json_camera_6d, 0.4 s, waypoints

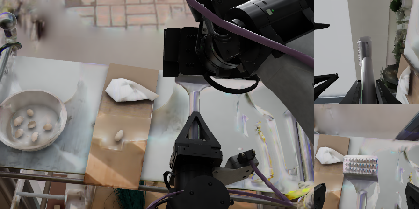R 75 -69 686, -8 2 100, 100 4 8, 89. L 60 30 701, 6 -81 58, -10 57 81, 15. Camera 714, 6 -56 -82
{"right": {"position": [0.075, -0.069, 0.686], "rotation": [0.035, -0.999, 0.022, 0.996, 0.037, 0.076], "gripper": 0.089}, "left": {"position": [0.060, 0.030, 0.701], "rotation": [0.993, 0.105, 0.046, -0.098, 0.573, 0.814], "gripper": 0.015}}

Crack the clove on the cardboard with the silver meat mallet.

{"right": {"position": [0.069, -0.074, 0.707], "rotation": [0.040, -0.999, 0.003, 0.996, 0.040, 0.082], "gripper": 0.090}, "left": {"position": [0.060, 0.030, 0.701], "rotation": [0.994, 0.103, 0.044, -0.096, 0.574, 0.813], "gripper": 0.000}}
